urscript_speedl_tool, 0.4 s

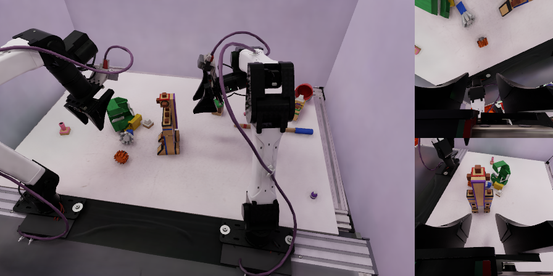R -35 540 698, -95 32 -5, -6 -3 100, 61. L -333 529 591, 28 95 14, 82 -16 -55, 71. Camera 727, 0 71 70, 100 0 0

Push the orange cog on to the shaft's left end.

speedl(in_tool([0.000, -0.002, 0.000, 0.02, 0.00, 0.00]), a=5) # right
rq_move(88) # right
speedl(in_tool([-0.023, -0.026, 0.128, -0.02, -0.03, -0.49]), a=5) # left
rq_move(59) # left
